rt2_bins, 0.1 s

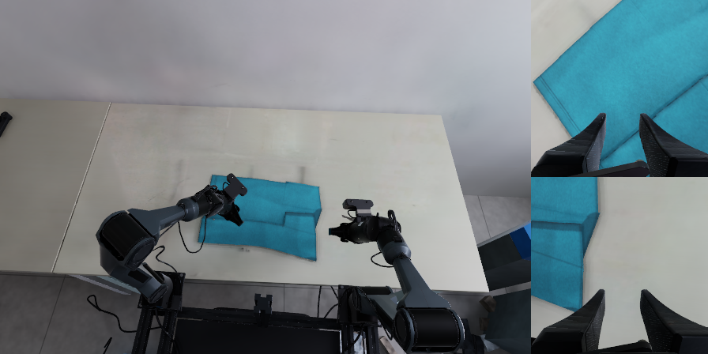R 194 -258 98, 24 16 -96, 8 -99 -15, 37. L 273 121 66, 35 -13 -93, -67 -73 -15, 38. Camera -127 -18 1044, 47 3 -88, 7 -100 1

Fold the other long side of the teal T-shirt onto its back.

0 131 121 131 126 126 126 157 135 120 128 130 130 115 157
